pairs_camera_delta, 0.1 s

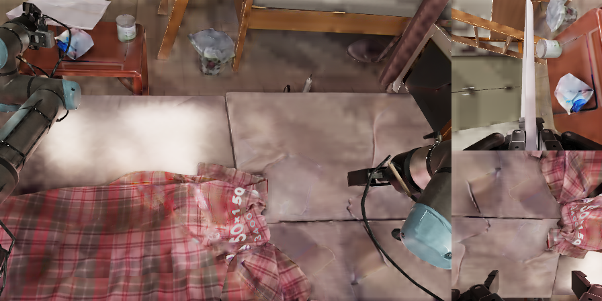R 300 62 750, -18 18 97, -98 2 -18, 87. L -549 -391 1073, -1 -56 83, -18 82 55, 14. Camera 993, 13 -62 -77

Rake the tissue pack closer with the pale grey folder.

R: grip=+1 | L: position x=-10 y=-9 z=+39 rotation rx=+6.5 ry=-2.9 rz=-7.3 grip=-14
